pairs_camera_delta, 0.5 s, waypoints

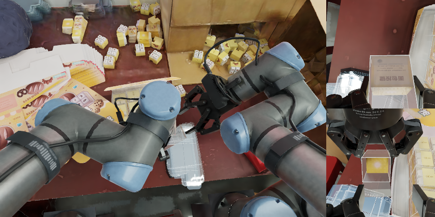R 63 41 603, -71 51 49, -35 -85 38, 61. L -25 114 639, -7 43 90, -35 -86 38, 52. Camera 747, 5 -42 -90

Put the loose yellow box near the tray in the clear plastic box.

R: position x=+30 y=-97 z=+111 rotation rx=+2.8 ry=+5.3 rz=-4.5 grip=-1 | L: position x=+8 y=+0 z=+7 rotation rx=+4.3 ry=+10.6 rz=-4.7 grip=-40
